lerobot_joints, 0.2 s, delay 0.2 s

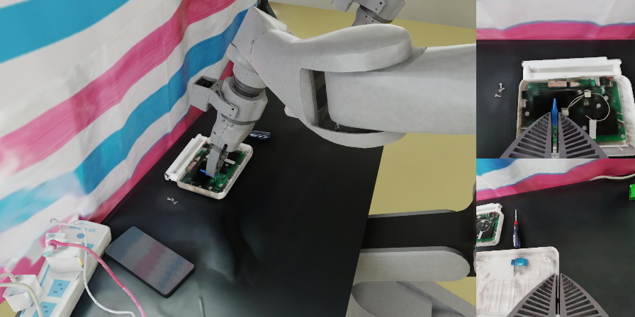R joints -109 -77 26 -121 137 -55 -53, 439 -310 121, 42 18 -89, -3 -98 -21, 2. L joints 6 22 97 -77 -140 31 62, 605 20 32, 32 -2 -95, -9 -100 -1, 7. Camera 288 672 664, 28 -71 -64, -93 -37 0
{"right_j1.pos": -108.7, "right_j2.pos": -76.7, "right_j3.pos": 25.7, "right_j4.pos": -121.5, "right_j5.pos": 136.9, "right_j6.pos": -54.6, "right_j7.pos": -52.8, "right_grip.pos": 2, "left_j1.pos": 5.8, "left_j2.pos": 22.3, "left_j3.pos": 96.5, "left_j4.pos": -76.7, "left_j5.pos": -140.1, "left_j6.pos": 31.0, "left_j7.pos": 61.8, "left_grip.pos": 6}

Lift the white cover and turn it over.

{"right_j1.pos": -109.1, "right_j2.pos": -76.6, "right_j3.pos": 26.1, "right_j4.pos": -121.4, "right_j5.pos": 136.6, "right_j6.pos": -54.8, "right_j7.pos": -52.4, "right_grip.pos": 0, "left_j1.pos": 5.7, "left_j2.pos": 22.2, "left_j3.pos": 96.4, "left_j4.pos": -76.2, "left_j5.pos": -140.1, "left_j6.pos": 31.0, "left_j7.pos": 61.5, "left_grip.pos": 0}
